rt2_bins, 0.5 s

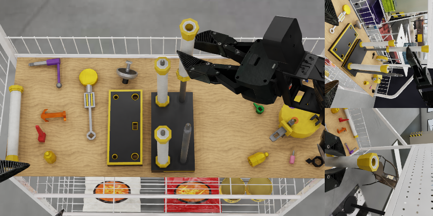R 628 -7 265, 46 80 -38, 87 -49 1, 18. L 421 210 186, 60 -72 -34, -77 -64 0, 94. Camera 238 30 1025, 35 0 -94, 1 -100 0

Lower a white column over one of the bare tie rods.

0 128 127 117 128 128 128 216 128 128 128 128 128 128 0
